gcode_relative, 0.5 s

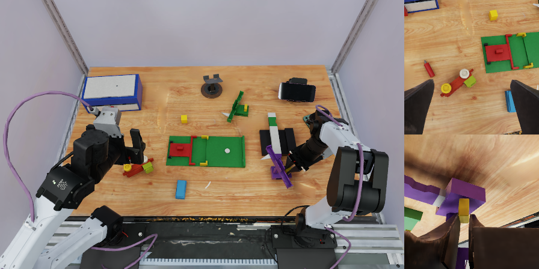R 215 -280 56, -2 17 -99, -87 -49 -7, 11. L 206 233 257, 87 -18 -46, -16 -98 7, 90. Camera -196 -4 958, 52 2 -85, 1 -100 -2

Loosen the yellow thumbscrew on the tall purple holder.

T1 G91 G1 X-1.2 Y-1.4 Z-0.6 A-3.1 B-6.3 C44.8 S0.0
